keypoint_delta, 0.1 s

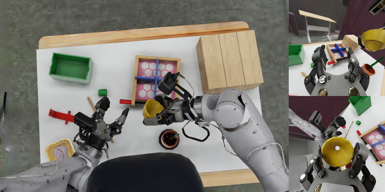R 17 1123 142, -90 44 0, 33 68 65, 97. L -86 1174 171, 48 -5 88, 83 -30 -47, 67. Camera 1345, 0 99 17, 100 0 0

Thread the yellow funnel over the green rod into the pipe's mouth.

R507492490512536505508500498 L508498499478513522482527498
